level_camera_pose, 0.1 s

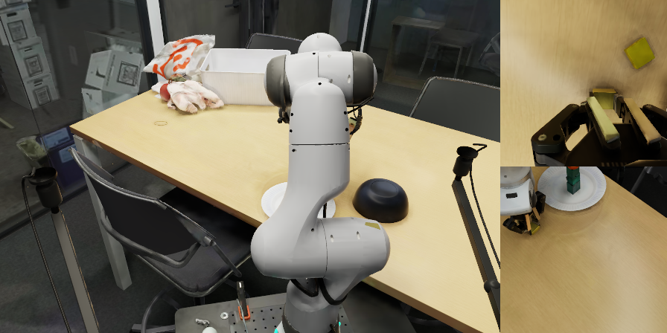R 231 825 1161, 0 100 -1, -46 -1 -89, 32. Camera 842, 0 57 82, 100 1 0
R558706540500600499454499411032

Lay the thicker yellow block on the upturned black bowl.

R558706540500600499454499411000
